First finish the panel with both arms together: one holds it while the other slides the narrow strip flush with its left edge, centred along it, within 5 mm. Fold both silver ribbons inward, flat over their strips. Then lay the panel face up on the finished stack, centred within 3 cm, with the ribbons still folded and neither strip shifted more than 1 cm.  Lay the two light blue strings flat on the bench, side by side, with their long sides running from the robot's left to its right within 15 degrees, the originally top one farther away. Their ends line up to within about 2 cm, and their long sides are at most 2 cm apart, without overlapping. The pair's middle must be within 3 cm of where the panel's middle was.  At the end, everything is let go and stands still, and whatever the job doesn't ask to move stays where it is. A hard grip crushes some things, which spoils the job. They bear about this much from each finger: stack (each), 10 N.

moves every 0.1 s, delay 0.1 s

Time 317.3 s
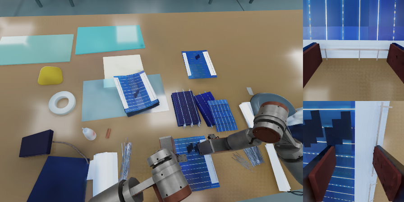C564 R569668271483599497598517513040e644624232 L535670262532595504513500401071e452631213

R499502500
R500502500
hold
R500502500
R500502500
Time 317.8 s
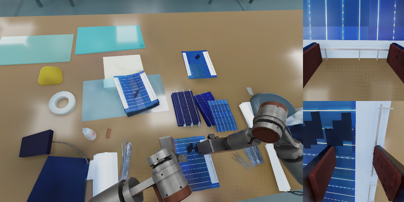C564 R568669272483599498598517513040e644624232 L535670262532595504513500401071e452631213

R500502500
R500502499
R500500500
R500500500
R500500499
R501499500
R500499500
R500498500 L500499500
R500498500 L500498500
R500493500 L500493500
R500488500 L500488500
R499490502500500500540 L500488502
R499495504500500500540 L500491503
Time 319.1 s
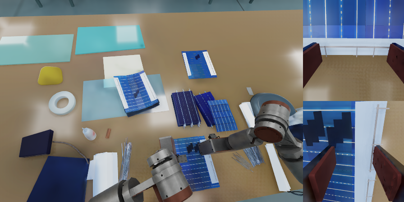C564 R569666272484599498598517513058e644623233 L534667261532595504513500401071e452631213

R499497504500500500526 L500493503
R500497503500500500505 L500494503
R500497503 L499495503e497497508
R500497503 L500495503e496496509
R499498503 L499496503
